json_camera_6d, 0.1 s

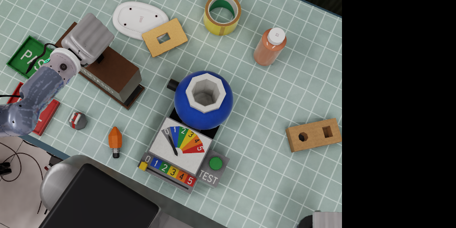R 338 271 954, 0 22 98, 9 -97 22, 25, tips -13 72 145, -28 112 142, -27 76 81, -46 83 80, -63 89 75. L -178 -139 962, 0 22 98, 60 -78 18, 19, tips 13 74 141, 28 110 138, 26 80 79, 43 81 74, 61 89 69. Camera 1109, 0 -22 -98
{"right": {"position": [0.338, 0.271, 0.954], "rotation": [-0.996, -0.089, 0.016, 0.091, -0.972, 0.219], "gripper": 0.025, "thumb": [-0.013, 0.072, 0.145], "index": [-0.028, 0.112, 0.142], "middle": [-0.027, 0.076, 0.081], "ring": [-0.046, 0.083, 0.080], "little": [-0.063, 0.089, 0.075]}, "left": {"position": [-0.178, -0.139, 0.962], "rotation": [-0.803, -0.581, 0.130, 0.595, -0.783, 0.180], "gripper": 0.019, "thumb": [0.013, 0.074, 0.141], "index": [0.028, 0.110, 0.138], "middle": [0.026, 0.080, 0.079], "ring": [0.043, 0.081, 0.074], "little": [0.061, 0.089, 0.069]}}

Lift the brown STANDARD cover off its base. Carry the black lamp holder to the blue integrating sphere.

{"right": {"position": [0.338, 0.271, 0.954], "rotation": [-0.996, -0.089, 0.016, 0.090, -0.972, 0.219], "gripper": 0.000, "thumb": [-0.013, 0.072, 0.145], "index": [-0.028, 0.112, 0.142], "middle": [-0.027, 0.076, 0.081], "ring": [-0.046, 0.083, 0.080], "little": [-0.063, 0.089, 0.075]}, "left": {"position": [-0.187, -0.160, 0.936], "rotation": [-0.816, -0.564, 0.125, 0.578, -0.797, 0.173], "gripper": 0.000, "thumb": [0.013, 0.074, 0.141], "index": [0.028, 0.110, 0.138], "middle": [0.026, 0.080, 0.079], "ring": [0.043, 0.081, 0.074], "little": [0.061, 0.089, 0.069]}}
